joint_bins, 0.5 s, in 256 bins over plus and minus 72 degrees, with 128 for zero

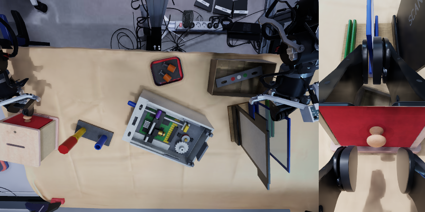R joints -9 49 -1 70 53 2 -6, 336 -457 71, 86 -20 -47, -22 -98 1, 40. L joints 18 -40 -5 119 -33 28 30, 312 317 149, 91 23 -35, 25 -97 0, 3. Camera 148 1 553, 32 -1 -95, -1 100 -2

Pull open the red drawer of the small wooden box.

142 125 122 111 123 135 130 104 128 138 128 118 133 118 120 0
